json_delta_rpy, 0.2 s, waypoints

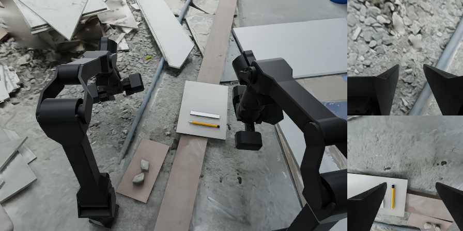R 304 -82 123, 8 2 -100, -98 -20 -8, 86. L 376 335 53, 32 5 -95, 49 -87 11, 43. Camera -117 -5 716, 57 16 -81, 27 -96 0

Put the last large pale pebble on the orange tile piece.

{"right": {"position": {"x": -14.2, "y": -33.9, "z": 11.8}, "rotation": {"roll": 0.0, "pitch": 0.9, "yaw": -1.3}}, "left": {"position": {"x": 54.4, "y": 43.6, "z": 2.2}, "rotation": {"roll": 1.0, "pitch": -2.0, "yaw": 4.0}}}
